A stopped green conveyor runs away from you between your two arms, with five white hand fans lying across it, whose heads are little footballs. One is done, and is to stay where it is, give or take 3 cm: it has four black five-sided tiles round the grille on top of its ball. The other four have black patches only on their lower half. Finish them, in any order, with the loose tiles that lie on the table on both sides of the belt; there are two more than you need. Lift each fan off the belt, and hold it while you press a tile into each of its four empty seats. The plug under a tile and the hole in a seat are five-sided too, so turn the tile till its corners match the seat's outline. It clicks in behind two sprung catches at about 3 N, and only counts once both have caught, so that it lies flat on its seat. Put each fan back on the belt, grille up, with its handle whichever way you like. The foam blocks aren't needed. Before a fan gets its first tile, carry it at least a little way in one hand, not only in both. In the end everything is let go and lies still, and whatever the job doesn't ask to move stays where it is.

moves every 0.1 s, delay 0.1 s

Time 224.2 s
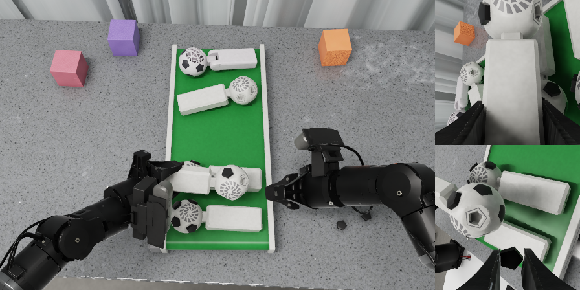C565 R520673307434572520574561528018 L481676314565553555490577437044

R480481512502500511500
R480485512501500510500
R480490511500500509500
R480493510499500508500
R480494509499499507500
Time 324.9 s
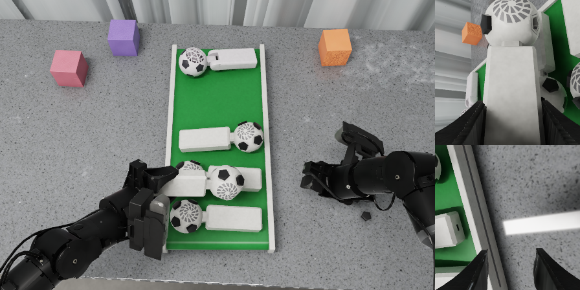C565 R545693315464591521588541477037 L479674311563549559489582444044

R549522500496503480500
R552520500496503479500
R554518499496503478500
R551516498496503479500
R547517497495503481500
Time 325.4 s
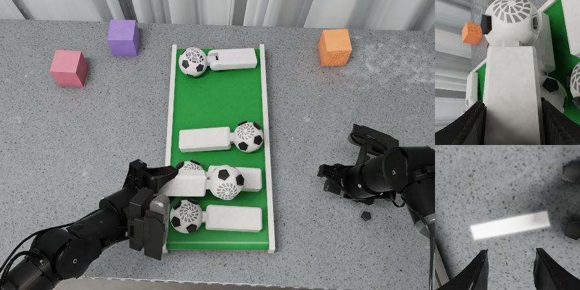C565 R559700316484597518595520475037 L479674311563549559489582444044

R543517497494503483500
R538516496494502485500
R531516495493502488500
R526515495493501490500
R523514495493501491500
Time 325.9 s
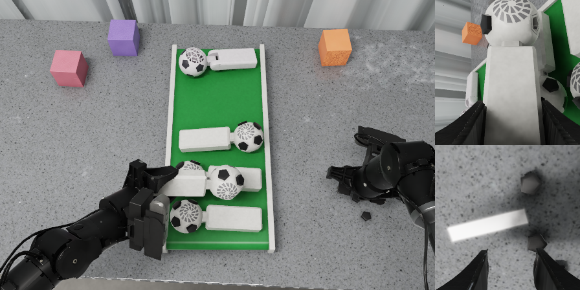C565 R565705317493599512596510473037 L479674311563549559489582444044

R522510495495501491500
R522505495497501492500
R521502495498501492500
R521501495499501492500
R521501495499501492500
R521501495499501492500
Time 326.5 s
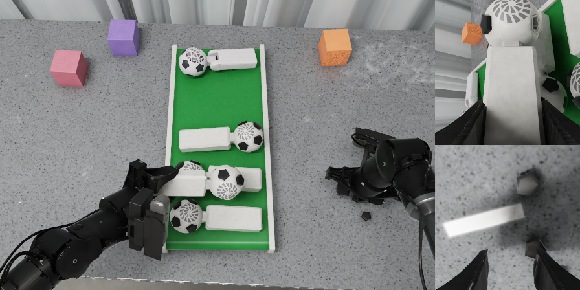C565 R566708317495599509596507473037 L479674311563549559489582444044

R518504495498501493500
R513506496497500495500
R508505497497500497500
R506507498496500498500
R505509498496500498500
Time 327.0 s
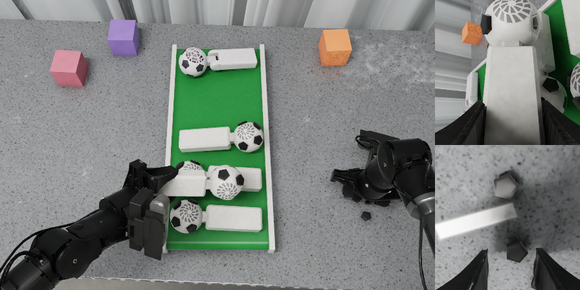C565 R569709316499600506596503471037 L479674311563549559489582444044

R504507499497499498500
R504504499
R504502499
R504501499
R504501499
R504501499
R504501499
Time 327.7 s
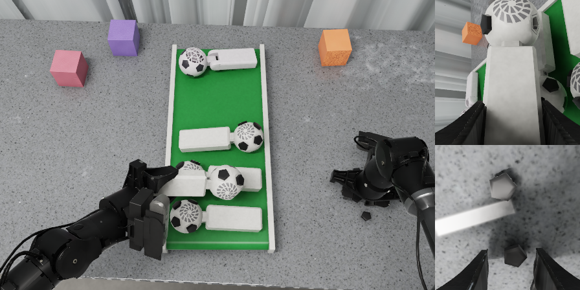C565 R570711316500600504596501471037 L479674311563549560489582444044

R503501499
R502501499
hold
hold
hold
R500500500500500500476
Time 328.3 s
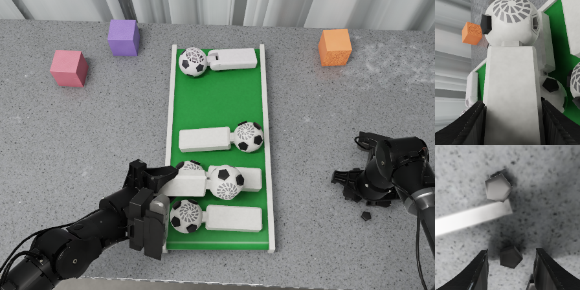C565 R570711316501600504596500472037 L479674311563549560489582444044

R500500500500500500476
R500500500500500500487
hold
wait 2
R500500500500500500506 L502500499498499499490
L503500499496499497490
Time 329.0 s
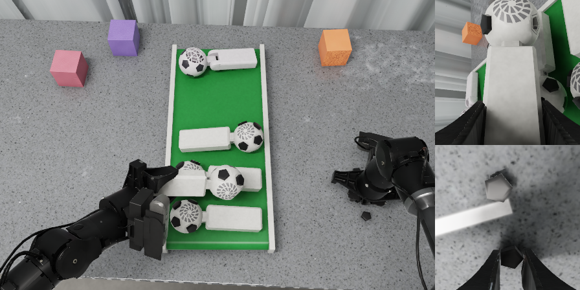C565 R570711316501600504596500472018 L479674311563549560489582443044

L506500498491497495490
L509500496488497493490
L511501494483495490490
L513502493482494490490
L514503493480493490490
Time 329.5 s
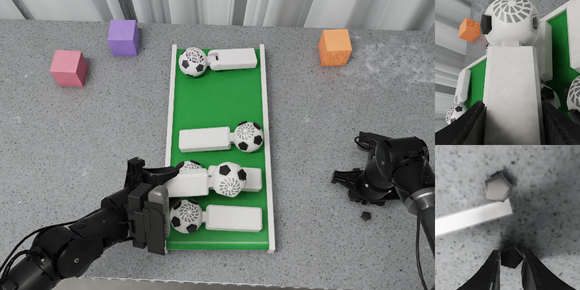C565 R570711316501600504596500472018 L481674310565551556504572431044

L513503493480493491490
L512503493480492491490
L512502492481492492490
R500497500501500500500 L512502492481491492490
R500493500502501500500 L511502493481491493490
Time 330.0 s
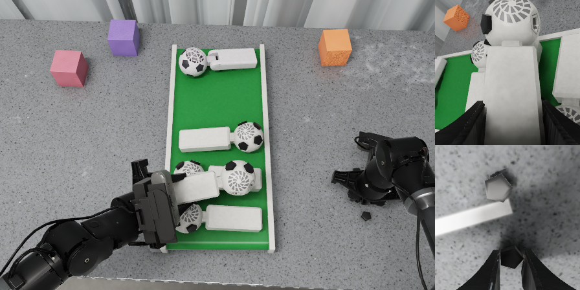C565 R570711316501600504596500472018 L485675307565557550524547415044

R499490501504500500500 L510502493482490493490
R499487501505500500500 L509502493482490494490
R495482502508500501500 L509502493483489494490
R492479503509499502500 L509502494483489494490
R489478503509499502500 L508501494484488494490
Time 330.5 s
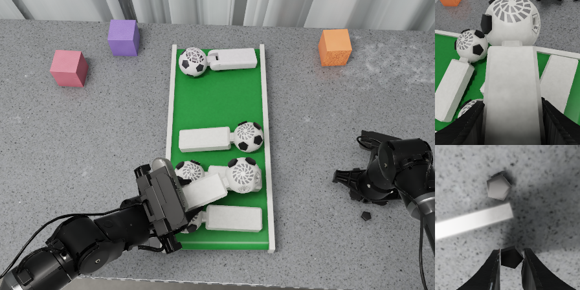C565 R570707316501600509596502473018 L489676304564562545544519412044

R486477504510498503500 L508501494484488495490
R478476505510497504500 L507500493484487495490
R473475506511496505500 L506500494485487496490
R468474506511496506500 L506500494486486496490
R467473507511496507500 L506500495486486496490
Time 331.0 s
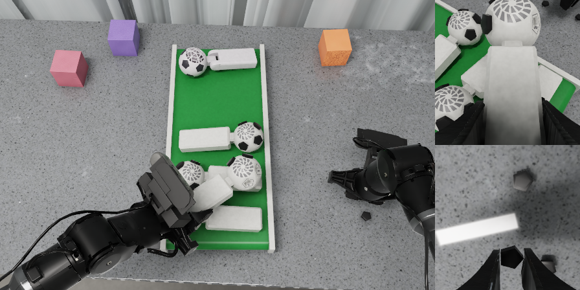C565 R564701315498599517597506479018 L492676301561567542562492422044

R465472506511496508500 L505500495487486496490
R464471506512495508500 L505499496487486496490
R464470505512495509500 L504499496488485496490
R463469505512495509500 L504498496488484496490
R463469505512496510500 L503498496489484496490
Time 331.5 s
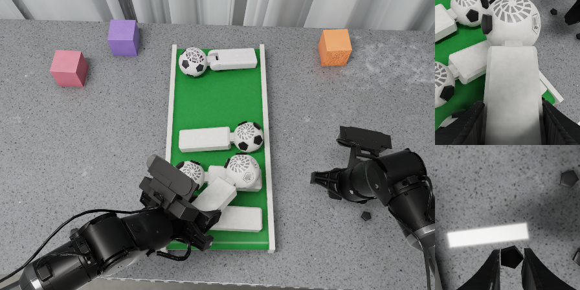C565 R553694315490596525598514488018 L495676299558570541577470444044

R462468505512496510500 L503498497490484496490
R462467506511496511500 L503497497490484497490
R461467506511496512500 L503497498491484497490
R461466506511495512500 L502497498492485497490
R461466505511495512500 L500497499494486498490
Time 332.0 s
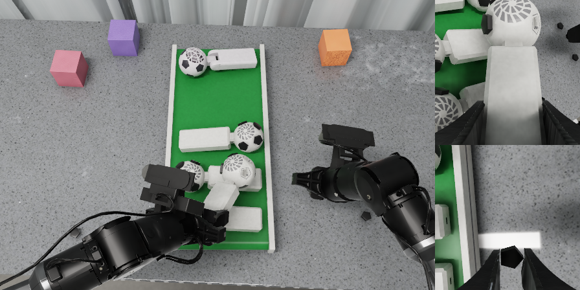C565 R541686314480593531597522496018 L498675297555572542583453471044

R460464506511496513500 L499498501496489500490
R460464506511496514500 L498498502499492501490
R459463506510496514500 L496499503502496503490
R459463505510496514500 L495499503503499504490
R460464505509497514500 L495499504504501505490
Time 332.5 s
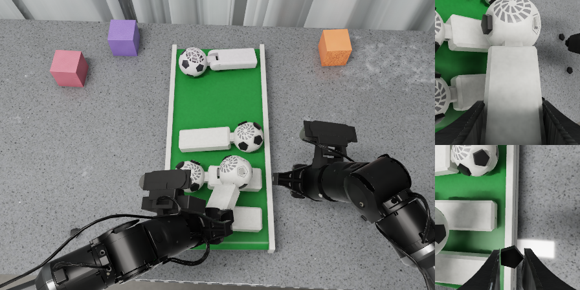C565 R529677313469588535595531505018 L499674296554573543584447486044

R462468505508497513500 L495499504505501505490
R463470504507497513500 L495499504505501505490
R465470504507497513500 L495500503504501504490
R472475505506498511500 L497499502502501503490
R474478506506499510500
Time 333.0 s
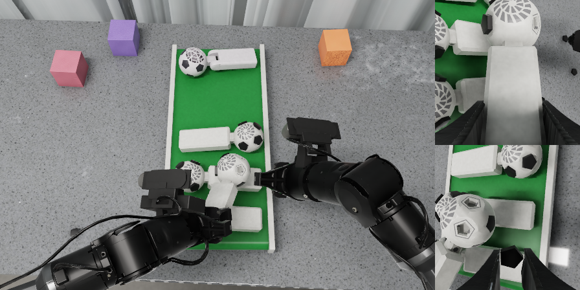C565 R520671312461585536592538511018 L498674297551573545585450484044

R474481507505499509500
R473483508504499509500
R473483508504499509500
R477484508504499509500
R480485508504499508500
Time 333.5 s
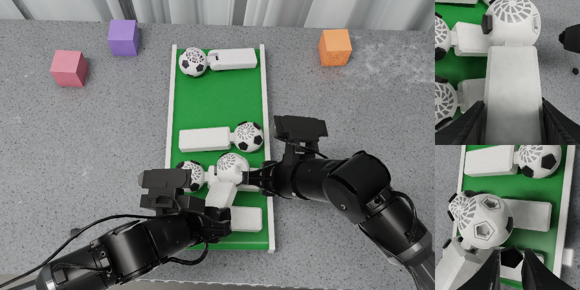C565 R515671312460585534591539512018 L498674297551573545586451483044

R481487508504500508500
R482487508505500508500
R482488508504500507500
R482489509504500507500
R483489508504500507500
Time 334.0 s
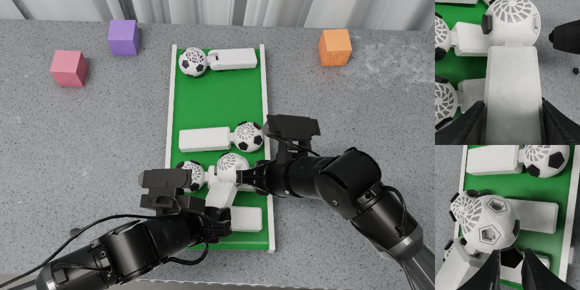C565 R514673313460586532592538512018 L498674297551573545586451483044

R485486507504500507500
R486483507505500508500
R486482507505500508500
R486482506505500508500
R486482505505500508500
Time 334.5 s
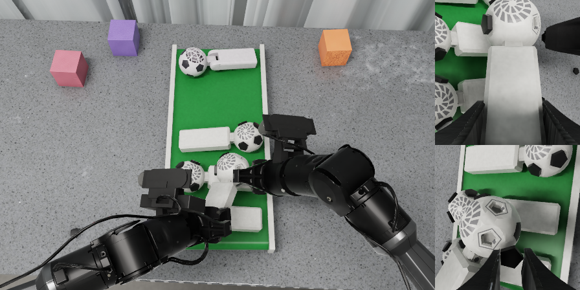C565 R512673313459585532591539512018 L498674297551573545586451483044

R489485505505500507500
R493490503503501505500
R496494502502501503500
R499496500
R500497500
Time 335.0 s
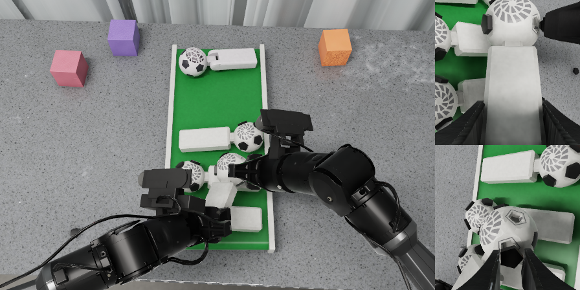C565 R510671315455582535589543513018 L498674297551573545586451483044

R501497499
R501498499
R501498499
hold
hold
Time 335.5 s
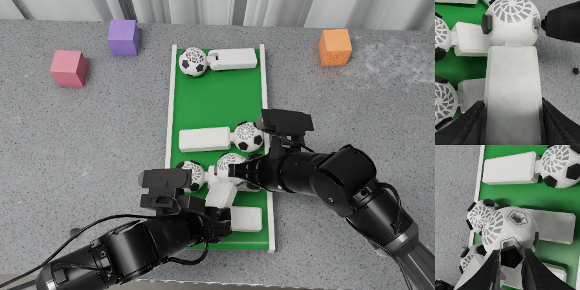C565 R510670315454582536589544513018 L498674297551573545586451483044

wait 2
R499502501
R498503501500499499500
R498504501
R498505502
R498505502499499498500
R499506502
R499507502
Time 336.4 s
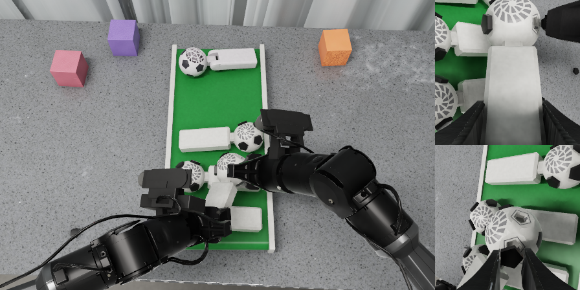C565 R509670315454581536589544514018 L498674297551573545586451483044

R499508502
R499508502498499498500
R499508502498499498500
R499507502
R499507502
R499507502
R499505501
R499503501
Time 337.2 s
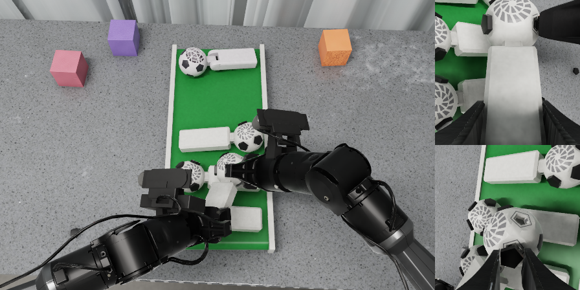C565 R508671315455582534589543514018 L498674297551573545586451483044

R500502500
R500502500
R500502500
R499503501499500499500
R498505501
R497506502498500498500
R497507502
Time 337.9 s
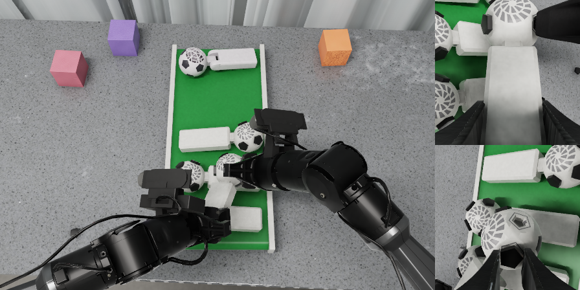C565 R508672316455583533589542514018 L497674297550574545586452483044

R497506502
R498506502
R498504502 L501498500
R498504502 L501498500
R498504502 L501498500
R498504501 L502498500
R498504501 L501498500
R498503501 L501498500
R499503501 L502498500
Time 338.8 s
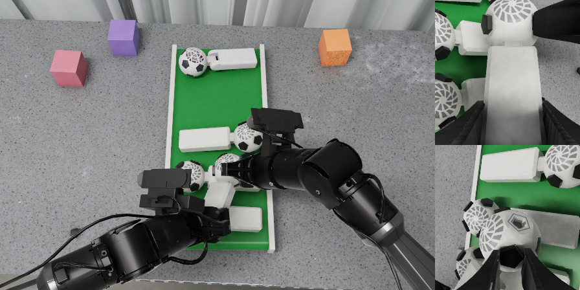C565 R507674316456584533590542514018 L497675297549575545586452484044

R499502500 L502498500
R499502500 L502498499
R500502500 L502498499
L502497499
L502497500
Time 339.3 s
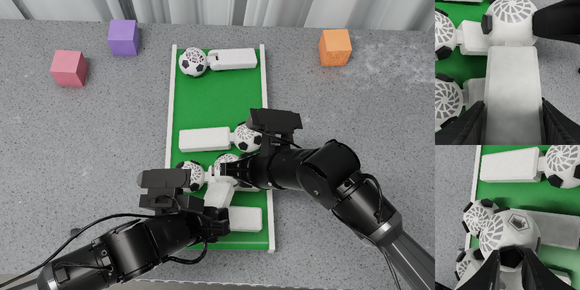C565 R507674316456584533590542513018 L497675297549575545587453484044

L502497499
R501498499500500500514 L502497499
R503496498 L502497500
R504493498501500501506
R505492497
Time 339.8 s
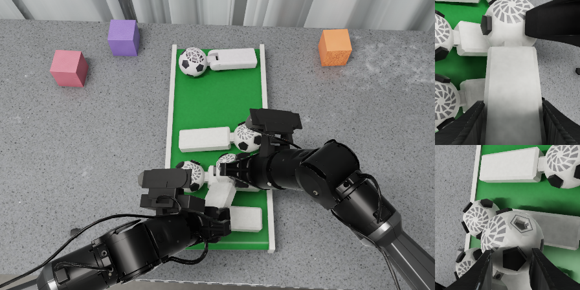C565 R507674316456584533590542513030 L497675297550574545586452483044

R506489496502500501500
R507486494503500502500
R507487495502500502500
R506489496
R505491497 L498502499
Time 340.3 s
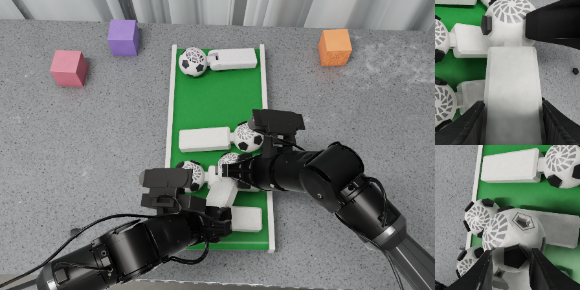C565 R508673316456583534590542514030 L498674297551573545585451482044

R504492497 L498503499
R504492497 L498503500
R504493497 L498503500
R504495498 L497504500
R503497499 L497505500
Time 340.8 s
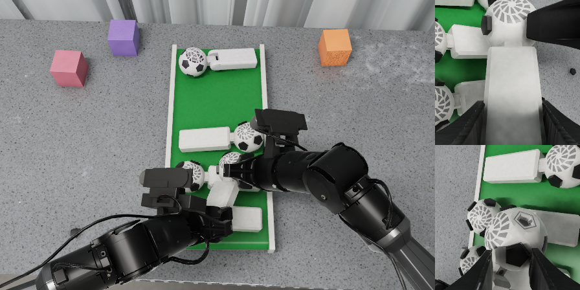C565 R508671315455582534589543514030 L498673297552572545585451481044

R502498499 L497505500
L497504500
L497504500
L497504500
L497504500
